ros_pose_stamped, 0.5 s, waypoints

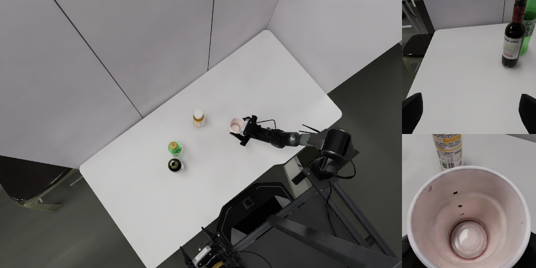R 374 -99 91, 71 39 -59, 48 -88 0, 63. L 114 334 253, 85 14 -51, 7 -99 -15, 99. Camera 257 195 1397, 14 -11 -98, -60 -80 0
right_pose: {position: {x: 0.3744, y: -0.0994, z: 0.0910}, orientation: {x: -0.863, y: -0.220, z: -0.441, w: 0.114}}
right_gripper: {position: 0.0634}
left_pose: {position: {x: 0.1140, y: 0.3338, z: 0.2527}, orientation: {x: -0.870, y: 0.008, z: -0.487, w: 0.083}}
left_gripper: {position: 0.0994}

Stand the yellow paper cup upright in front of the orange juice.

right_pose: {position: {x: 0.3441, y: -0.0208, z: 0.0830}, orientation: {x: -0.840, y: -0.301, z: -0.425, w: 0.153}}
right_gripper: {position: 0.0615}
